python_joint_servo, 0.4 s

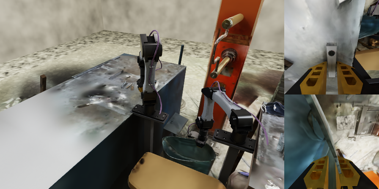R joints 33 183 84 17 3 -51, 282 -59 378, 13 2 -99, 99 -11 13, 11. L joints 35 83 40 -48 0 46, 168 347 780, -1 0 -100, -20 -98 1, 18. Camera -755 -122 1413, 75 40 -53, 47 -88 0
right.servo_j([0.580, 3.197, 1.459, 0.289, 0.058, -0.885])
right.gripper.move(0.011)
left.servo_j([0.604, 1.446, 0.694, -0.830, 0.000, 0.801])
left.gripper.move(0.018)

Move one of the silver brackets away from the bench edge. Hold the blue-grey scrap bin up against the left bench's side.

right.servo_j([0.600, 2.947, 1.202, 0.280, 0.058, -0.845])
right.gripper.move(0.000)
left.servo_j([0.494, 1.627, 1.063, -1.011, 0.003, 0.662])
left.gripper.move(0.000)
